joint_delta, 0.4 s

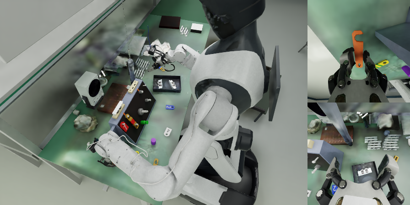R joints -88 -75 90 -126 -73 1 63, 463 -228 207, 81 16 -56, 17 -98 -3, 120. L joints 60 -34 -51 -85 28 4 -68, 395 416 42, 13 -1 -99, -18 -98 -1, 25. Camera 48 628 995, 26 -56 -79, -91 -41 0

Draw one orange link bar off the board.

L501490506514506494510475
